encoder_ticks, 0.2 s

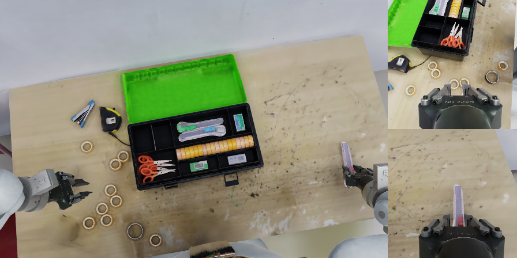R joints -12 -3 -95 110 88 12 20, 245 -476 43, 51 -6 -86, -11 -99 1, 28. L joints -57 3 124 -116 -29 21 46, 307 273 177, 10 -44 -89, -98 -20 0, 23. Camera 95 28 1340, 26 -5 -96, -19 -98 0
1913,2016,964,3297,3051,2180,2279,28,1404,2077,3457,724,1718,2291,2571,23

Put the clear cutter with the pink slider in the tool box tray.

1935,1936,1001,3359,3031,2115,2273,12,1404,2077,3457,724,1718,2291,2571,22
